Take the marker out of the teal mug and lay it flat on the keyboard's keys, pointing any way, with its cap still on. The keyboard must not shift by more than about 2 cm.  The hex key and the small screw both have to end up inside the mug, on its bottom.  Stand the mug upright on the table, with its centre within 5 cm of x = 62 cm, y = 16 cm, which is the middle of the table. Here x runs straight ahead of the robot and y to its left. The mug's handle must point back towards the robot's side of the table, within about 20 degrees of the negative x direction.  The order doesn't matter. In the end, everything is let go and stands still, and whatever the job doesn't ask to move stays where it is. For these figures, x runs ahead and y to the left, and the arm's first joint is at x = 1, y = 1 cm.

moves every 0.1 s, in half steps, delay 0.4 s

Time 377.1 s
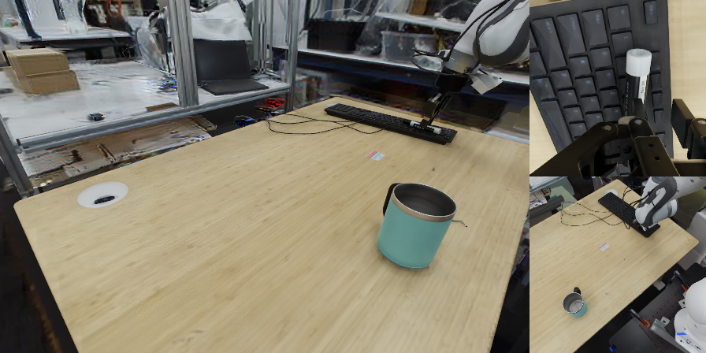C531 R632578465488598513425500433026e678429392

R473490336488506485500
R487500365490508486500
R497508391493508487500
R508514424495506489500
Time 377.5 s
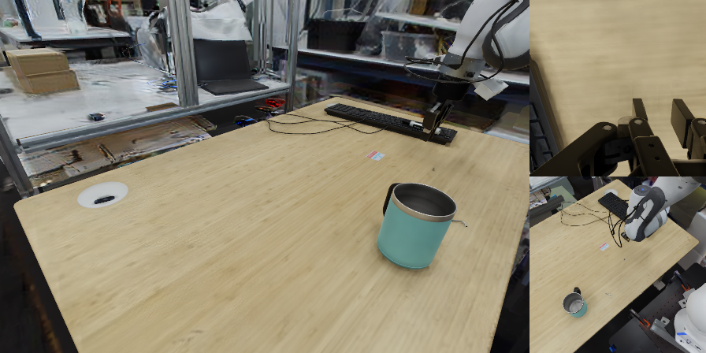C531 R620579438493600506426498433026e668423383

R514518449498506490500
R517518471499506494500
R518522481499504496500
R515518486
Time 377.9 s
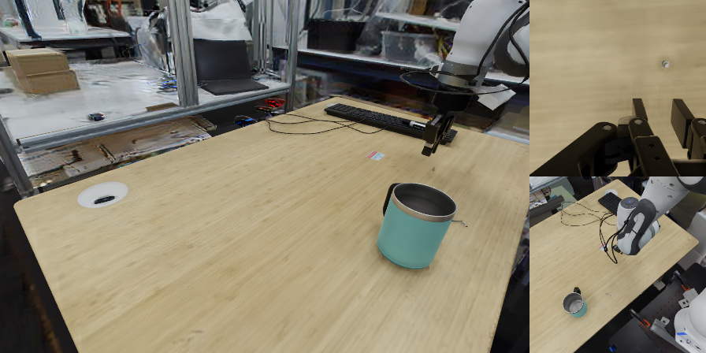C531 R614581420497600501425498434026e661421378

R514514488
R510508489
R506502490
R504498491e496496493
